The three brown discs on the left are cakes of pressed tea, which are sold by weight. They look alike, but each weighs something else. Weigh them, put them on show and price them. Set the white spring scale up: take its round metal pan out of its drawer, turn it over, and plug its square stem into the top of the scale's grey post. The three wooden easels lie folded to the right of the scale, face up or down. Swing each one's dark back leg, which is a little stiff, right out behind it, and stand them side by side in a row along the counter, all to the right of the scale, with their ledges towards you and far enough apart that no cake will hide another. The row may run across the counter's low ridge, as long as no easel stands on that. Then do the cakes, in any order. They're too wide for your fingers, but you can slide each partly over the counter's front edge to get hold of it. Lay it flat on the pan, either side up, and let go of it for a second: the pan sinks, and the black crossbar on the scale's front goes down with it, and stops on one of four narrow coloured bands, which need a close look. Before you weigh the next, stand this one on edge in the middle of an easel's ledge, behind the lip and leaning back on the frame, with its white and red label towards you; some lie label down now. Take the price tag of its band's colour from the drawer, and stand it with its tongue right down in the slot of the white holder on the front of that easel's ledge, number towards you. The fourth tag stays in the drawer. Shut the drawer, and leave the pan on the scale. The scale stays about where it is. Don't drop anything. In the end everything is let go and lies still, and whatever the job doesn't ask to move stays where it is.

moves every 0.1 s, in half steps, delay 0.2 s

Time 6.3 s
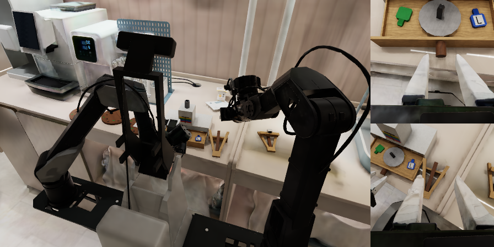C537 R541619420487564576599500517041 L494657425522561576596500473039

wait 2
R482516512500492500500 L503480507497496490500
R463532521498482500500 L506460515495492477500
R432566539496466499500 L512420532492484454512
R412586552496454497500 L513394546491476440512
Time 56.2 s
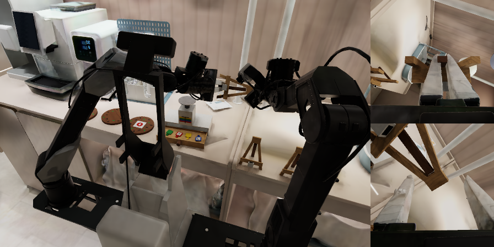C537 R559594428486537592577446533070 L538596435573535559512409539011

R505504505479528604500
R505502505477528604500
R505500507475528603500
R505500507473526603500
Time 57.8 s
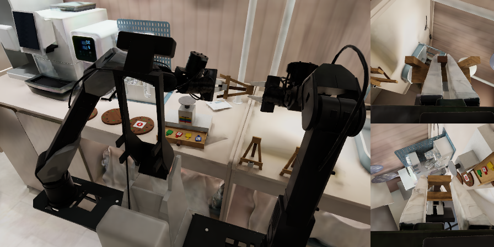C537 R559596429457531585489591461032 L538596435573534559512409539011

R502498502502500500491
L503506508499514494490
L508510517496530487490
L518518529491554477490
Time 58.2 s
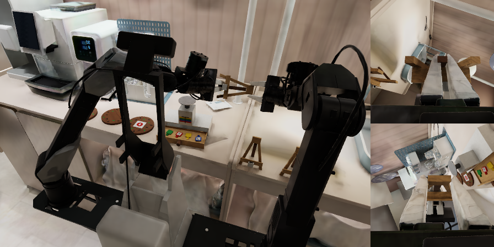C537 R559595429457531585489592461031 L538596435574534558512408539011

L525522540490566470490
L534524541491574466490
L541526538490574468490
L536518528493556477490
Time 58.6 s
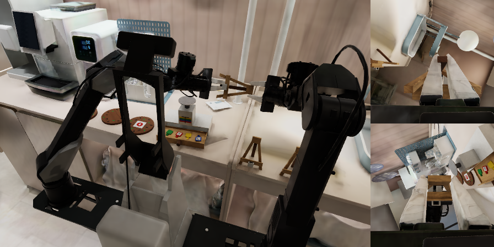C537 R559595429456530585489591461031 L542599441595522523512409539012

L528514518496536483490
R496498497 L515506510497518492490
R494498497 L506502503499506496490
R494498497
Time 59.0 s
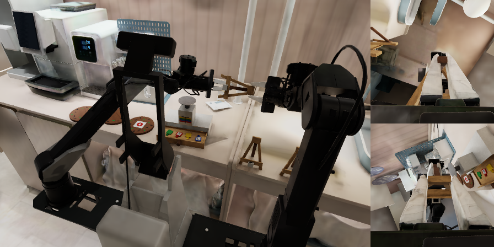C537 R560596430458531585489591461032 L548602445599508489512409539012

R494498497
R496498497
R496498497
R496498497
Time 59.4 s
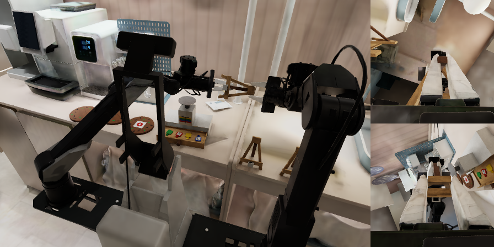C537 R560596430458531585489591461032 L548602445599507487512408539012

R496498499
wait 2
L500498502500500500524
L500500502500500500524
L500500500502500500518
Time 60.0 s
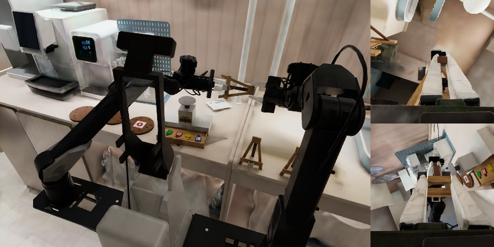C537 R560596430457531585489592461031 L548602445599507487512409539013

R512504502
R510504501
R506504501
R506502501
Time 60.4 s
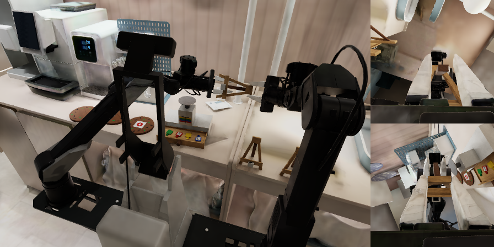C537 R558596430456530584489592461031 L548602445599507487512409539033

R504502501 L487506518
L474512537
L450520578515488510500
L431528611531474521500
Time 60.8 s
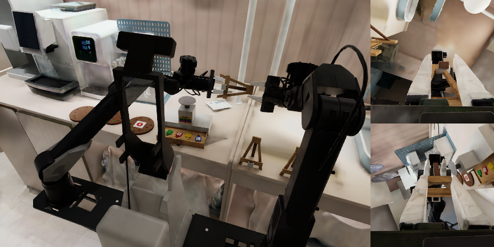C537 R559596430456530585489592461031 L548602446599507486512408538033

R525504508500502488490 L414528619541466534509
R552508516499504476490 L405522611547466541509
R599510525498508457490 L396526592546474547510
R629518527496508443490 L389538581543480551506
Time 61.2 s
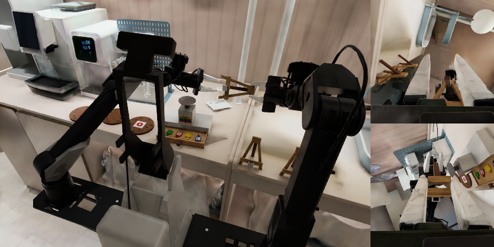C537 R562596430459533585494592462031 L535610465596526506525405519039

R651522518493506436490 L381554566535486554508
R655524504487504435490 L379560555530492555505
R653530480481500437490 L377570541526498558507
R645534462477496438490 L376574533522500558505
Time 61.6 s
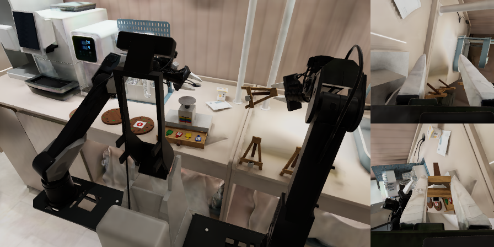C537 R587601434479549585531586458031 L513618480580552530556418494049

R634542439472492441490 L376576518516504557506
R622546423469488447490 L377578510512508556500
R605552402466484455490 L376580502508512556506
R595554390466482459490 L375580496504514555505
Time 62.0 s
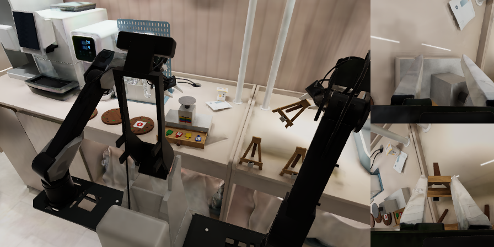C537 R614609425501567574566555449031 L490633486554574539584449480056

R578556378463478464490 L379576486500516553506
R567560370462478470490 L384572481497518550500
R552560368465478477490 L410552481495514538500
R541560369466476481490 L436536485494510525500
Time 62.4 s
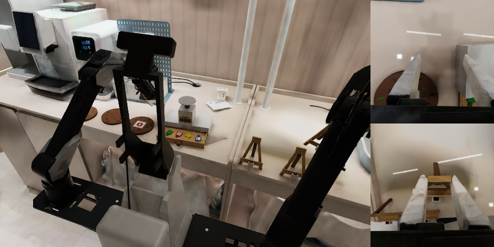C537 R632620403514581557586519453031 L466649486527589538593486467063

R521558414479486491490 L469516493498506512500
R507558463490498499490 L488504498
R497538493
R498516500 L500496502
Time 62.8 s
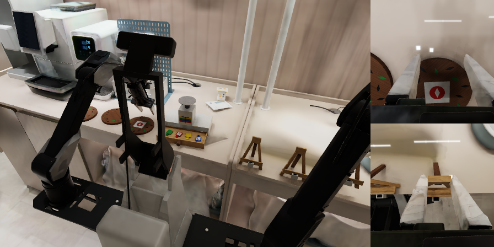C537 R640631383518589543592500462031 L456655483515593534592499461064

hold
R499498504 L500498502
hold
hold
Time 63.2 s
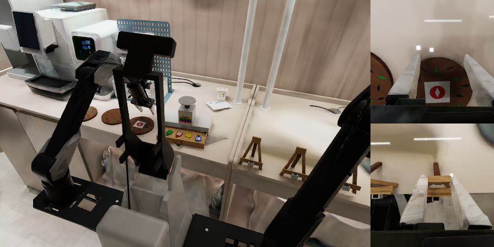C537 R639635382517589542593500462031 L456655483515593534592499461064

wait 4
R500510500 L498518502
R500522500 L499536504
R498530498 L498550502
R496528497 L498558498
R496520497 L491538480
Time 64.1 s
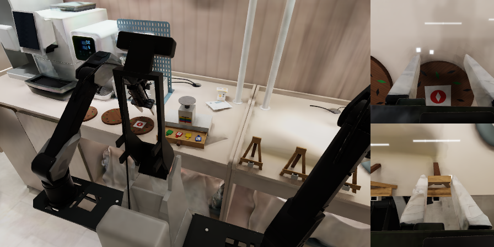C537 R640636383518589543593499462031 L456658484516592536592499462064

R498510498 L485518463
R500504500500500502522 L478504446
R500502500500500502522 L475504436
R498504498500500502515 L472508427495500503500
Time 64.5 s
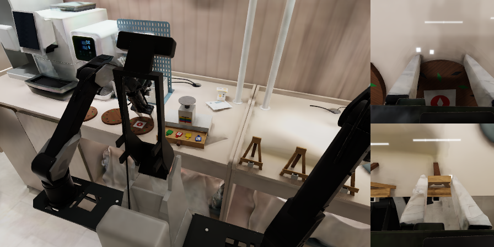C537 R639638382518589542593500462034 L454663481516592537592500461064

R500504498 L474508428
R496482489 L475510434493500503500
R491458478 L481510439493500503500
R492444475 L488512458493500503500
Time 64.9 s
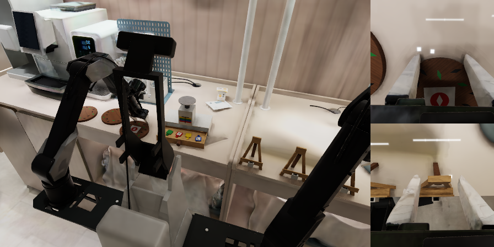C537 R639639382517589542593500463051 L449662471515591538593500462064

R495436477 L494512471493500503500
R496462485 L500490488494500501500
R499486494 L503468494492502501500
L489440476497536504500
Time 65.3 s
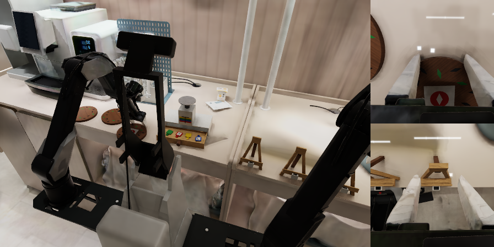C537 R638630378517589542593500463051 L447662467515591538593501463065

L476418458506570503500
L454422439516586500500
L446440429523592497500
L446466429531590498494
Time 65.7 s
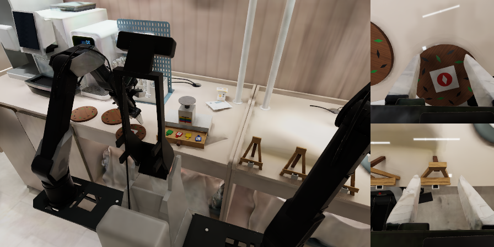C537 R638628378518589542593499463051 L445651461524592532574505432065

L448476440539588496494
L455498449547582495493
L457512459553578496500
L462534466561574497495
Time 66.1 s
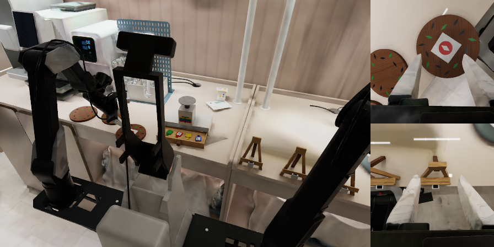C537 R638629378517589542593500463051 L436644449547583531515528405059

L464548472567568496500
L467568477571560498500
L470576482573554500500
L478566485555538500500
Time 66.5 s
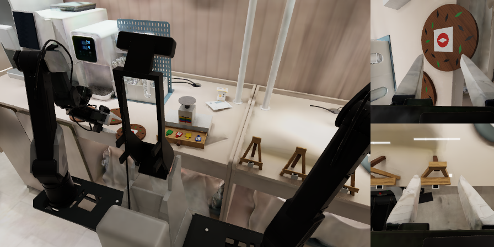C537 R637629378517589542593500463051 L430648444567564538468571437054

L484552486535522499500
L493526493516510498500
L499512496
hold
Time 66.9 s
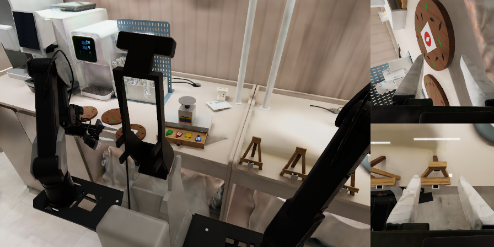C537 R637629378517589542593500463051 L426659442576550541455586477054

hold
hold
L515510508
L526518516
L536528515
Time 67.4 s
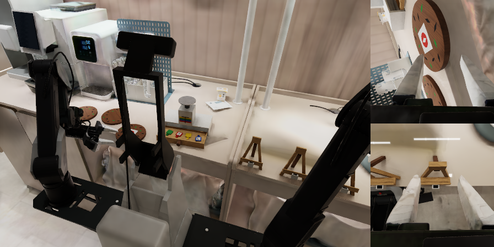C537 R637629378517589542593500463051 L426659442576550542456587477054

L536530515
L523520507500502502471
L510510501500502502471
L502504498500502500483
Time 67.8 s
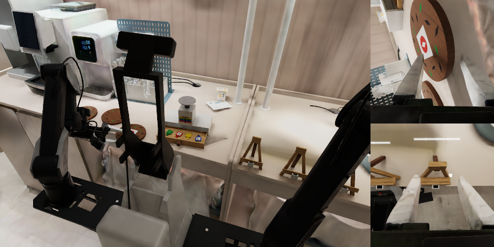C537 R637629378517589542593500463051 L431663446576549541456587477048

hold
hold
hold
hold
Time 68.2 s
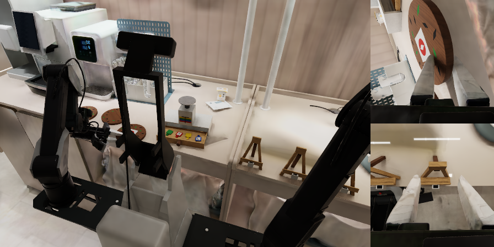C537 R637629378517589542593500463051 L431664446576550541456587477026

L502486500498500500495
L500472500498500500495
L504458501500500500488
L505452505504500501490
L509450507504500501487
L513452508502500500489
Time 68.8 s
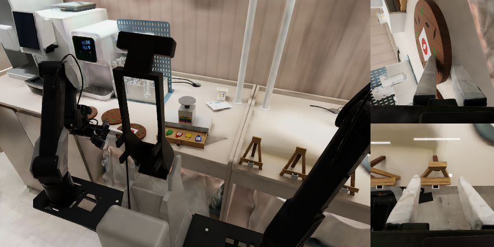C537 R637629378517589542593500463051 L432660445577550540456586476021

L515456510502500500484
L515462508502500500486
L511454506502502502488
L506444503500500502490
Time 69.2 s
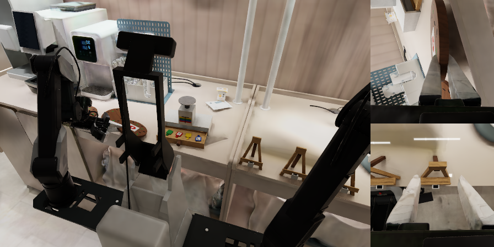C537 R637629378517589542593500463051 L434651447577549541457587477012

L535410511503508492490
L567382524511518483490
L595370530515526478491
L603374531514526476490
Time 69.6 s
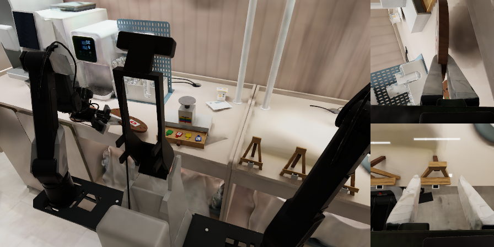C537 R637629378517589542593500463051 L438641447578550537457587474011

L616386533514530474490
L624396534514534472490
L637426534514536470490
L642452537515536468490
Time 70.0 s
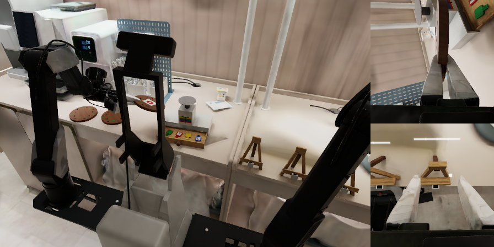C537 R637629378517589542593500463051 L458619453591534525469594485011

L642490535513536468490
L639512534513536468490
L590534521511524479490
L545546509507512491490
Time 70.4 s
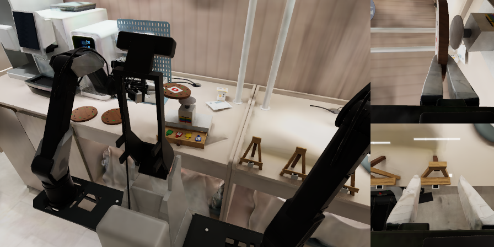C537 R637629378517589542593500463051 L484612460599513505488599496011

L512518502505506495490
L504494503507502497490
L500482500507500497490
L500482500507500497490
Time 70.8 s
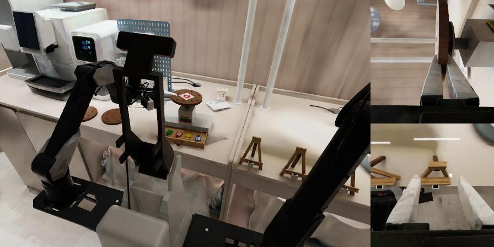C537 R637629378517589542593500463051 L493621462600507496493600497011

L500482502507500497490
L500482502507500497490
L500484502
L500490500
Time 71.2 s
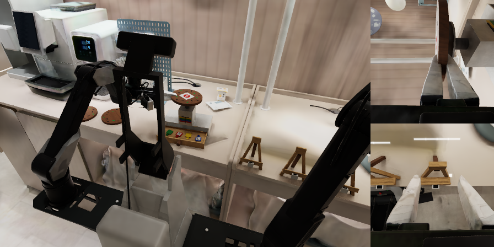C537 R637629378517589542593500463051 L493621462600507496493600498011

L500496500
hold
hold
hold
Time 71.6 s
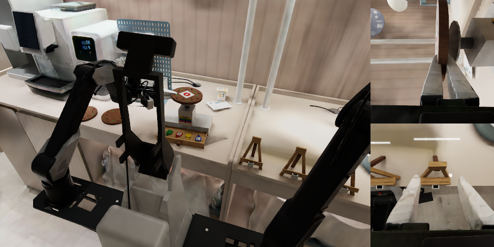C537 R637629378517589542593500463051 L493619462600506496494600500011

L500516500
L498532500
R478496511501496492500 L498546500
R456492522502494486500 L496552497
R413486542502486474500 L496534497498500500540
R387480554503482462500 L498520500498500502540
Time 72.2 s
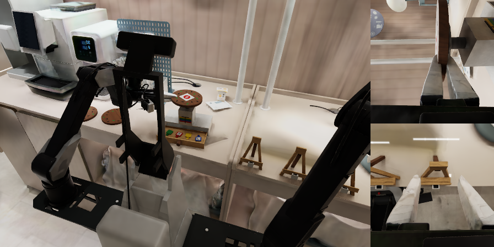C537 R636629378519589542593498464051 L493623462600505496495600502011

R364482563504476458500 L498514500496500501540
R358484562504474458500 L498514500493500503522
R357486564506474458500 L469512502496500501508
R355488564506474458500 L439512501
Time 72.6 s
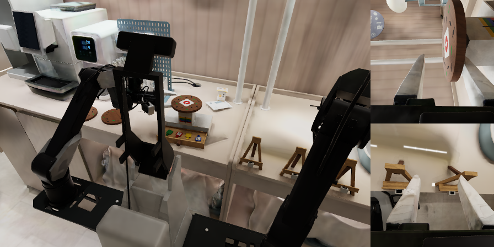C537 R616626389536581546593474473051 L493625462600504496496600503055

R355490564504474458500 L422506507
R355492566504474458500 L426504505
R354496570504474458495 L457504504
R355504568502474458495 L482506501
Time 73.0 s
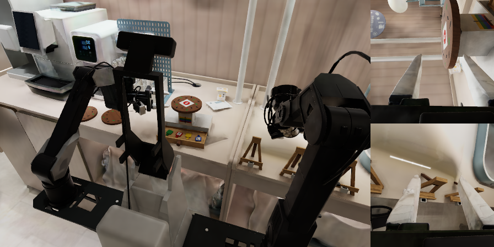C537 R590622401552566554583447484051 L483625462600504495496600503059

R355504568504474458495 L496508499
R354502570506476458500 L501508496
R355506568504476460500 L500508498
R355510568504476460500 L500508498
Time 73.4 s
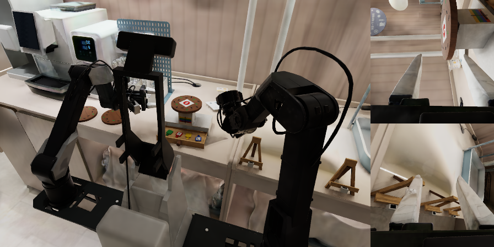C537 R564622413561547564565425494046 L479624463600504497496600503059

R357510568506478460500 L500506498
R357512566508478461500 L500506498
R357516564508478461500 L500504498
R359518564507480463500
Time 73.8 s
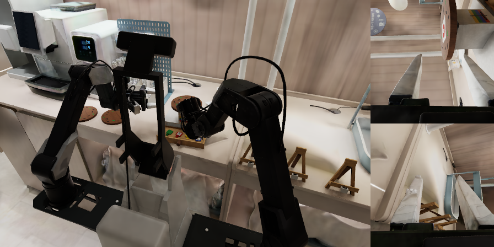C537 R538623426562528573540408501046 L479625463600505497495600502059

R366520561509482465495
R372518558511482469495
R401514542509486479500
R427510530508490487500
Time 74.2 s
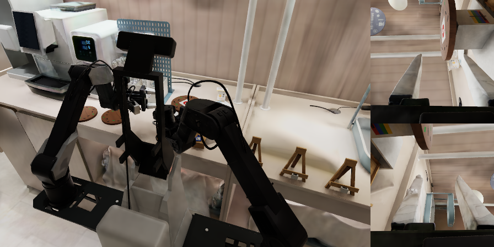C537 R512626438556508582509400503043 L479625463600505497495600502059

R463500515505494495500
R487492506506498503500
R496492499
R498494500
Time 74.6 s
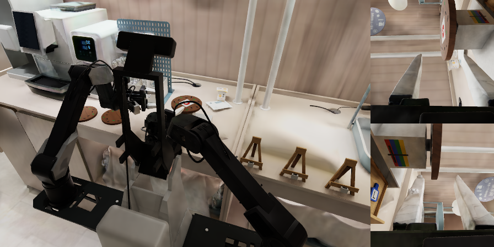C537 R501629443552500586498400502041 L479625463600505497495600502059

R498494500
R498494498
R498496498
hold
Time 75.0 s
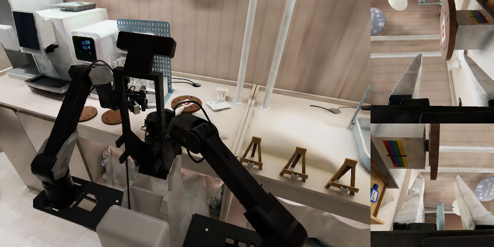C537 R501629443552500586499400501041 L479625463600505497495600502059

hold
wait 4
R512510516
R524520532
R534516543
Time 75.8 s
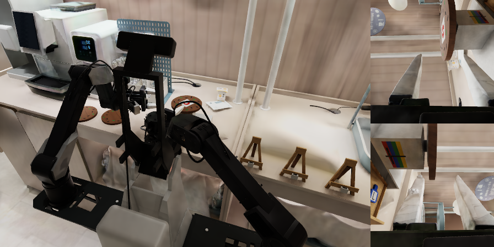C537 R500628443551500586499400500041 L479625463600505497495600502059

R537514548
R522506529500502500460
R510502512500502500460
R502504502500500500473
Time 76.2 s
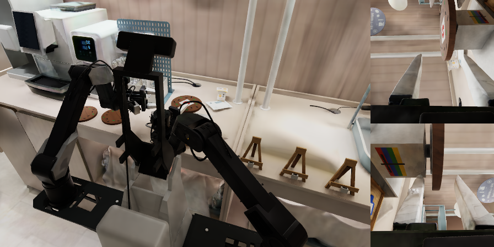C537 R505629450551499586500400499034 L479625463600505497495600502059

R500504502500500500490
R500504502500500500490
R500504502500500500490
R500476502 L503508494479492505500
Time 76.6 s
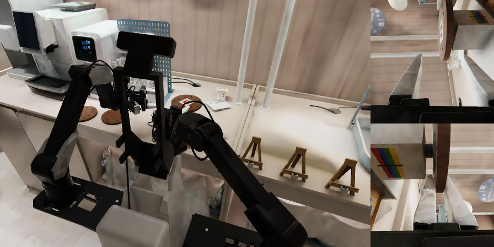C537 R506630451552499585500400499011 L479625463600505497495600502059

R502452500 L506516489458484510500
R524416489501498504490 L514526476427470518495
R545390480502498512490 L519530468408458521495
R586406454502502525490 L520536456402450522492
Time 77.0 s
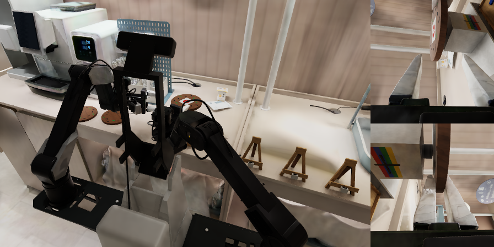C537 R506626451551500586499400501011 L479629462599510504491597478058

R618428436501504536490 L521538453400446524494
R631452418498514540490 L523540451404438522491
R630464410496520542490 L523538453412432524494
R623468405499528546490 L526542447420422521491
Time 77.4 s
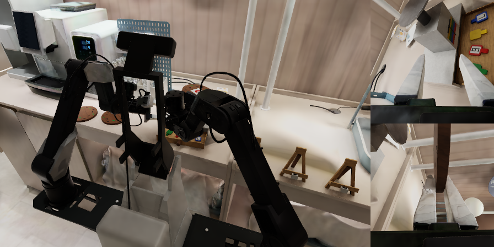C537 R521613442551510586519402500011 L483638456590537525501556417049

R621470402501534549490 L526544447428414522494
R621474402505544547490 L532544444445410518490
R620482400507550548490 L534544448459404516493
R617490402511558546490 L533532456478428511493
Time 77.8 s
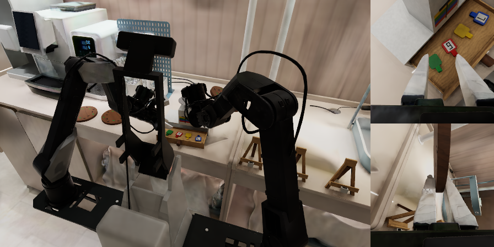C537 R544610424560531574552415494011 L485649447560569542552506415039

R619494406515564547490 L527528466491454507500
R620502410518570543490 L514512484497476504500
R622508411520574541490 L507504495500494502500
R624516415525580538490 L502496502
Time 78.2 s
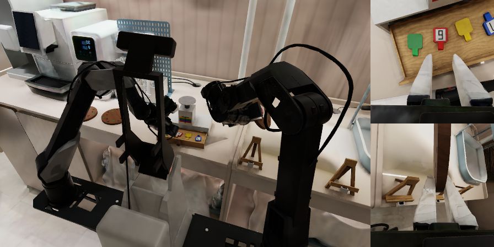C537 R567612405571549550569439461011 L490655439532579552585500447031

R625520417527586534490 L501496504
R630526424528592528490 L501496504
R632530428531596525490 L499496504
R636534439532600519490 L499498504
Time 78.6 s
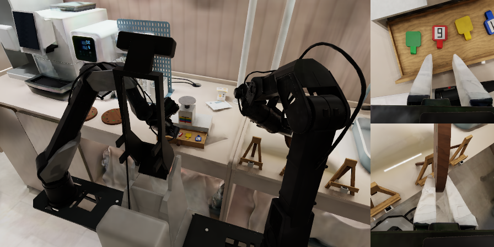C537 R590617388574565517547468418011 L490656439531580552586500449031

R638536443528602514490
R622534465519586509490
R606530483509570505490
R568534518487538506490
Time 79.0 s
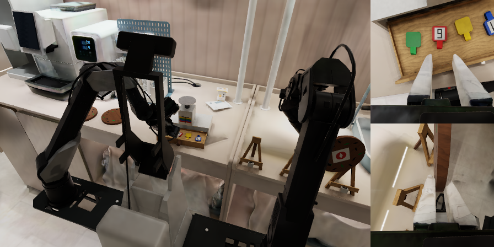C537 R614625377564575484487490401011 L490655439531580552586500449031

R542538543468512510490
R523532548473500508490
R517524537481498505490
R510504518490500501490
